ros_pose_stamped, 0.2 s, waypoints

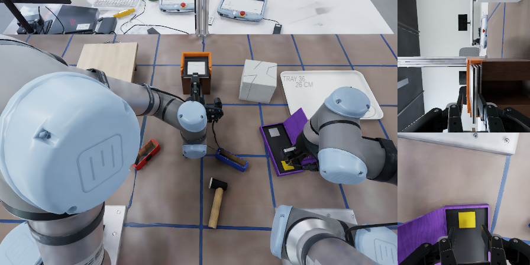R 276 -310 69, 0 0 -100, -19 98 0, 44. L 575 27 135, 100 1 -1, -1 0 -100, 24. Camera 4 -2 725, 49 2 -87, 2 -100 -1
right_pose: {position: {x: 0.2764, y: -0.3104, z: 0.0687}, orientation: {x: 0.097, y: -0.995, z: 0.001, w: 0.001}}
right_gripper: {position: 0.0439}
left_pose: {position: {x: 0.5751, y: 0.0266, z: 0.1351}, orientation: {x: -0.504, y: 0.498, z: -0.495, w: 0.502}}
left_gripper: {position: 0.0243}

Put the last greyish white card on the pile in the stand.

right_pose: {position: {x: 0.2765, y: -0.3104, z: 0.0687}, orientation: {x: 0.097, y: -0.995, z: 0.001, w: 0.001}}
left_pose: {position: {x: 0.5908, y: 0.0263, z: 0.1402}, orientation: {x: -0.504, y: 0.497, z: -0.497, w: 0.502}}
left_gripper: {position: 0.0238}
